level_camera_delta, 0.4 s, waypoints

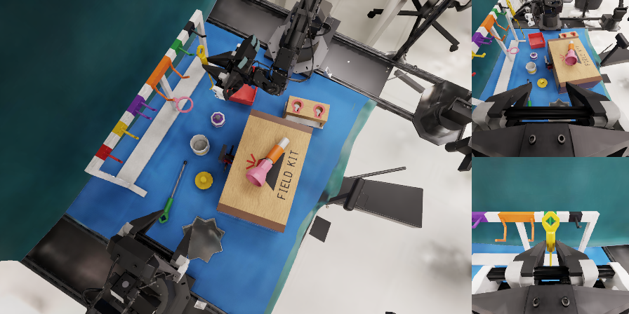R -75 664 441, -88 15 46, 46 -1 89, 16. L -131 614 13, 42 50 76, 88 0 -48, 68. Camera 891, 0 97 25, 100 0 0

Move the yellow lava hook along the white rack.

R437512360500485499486 L500500500500500500500
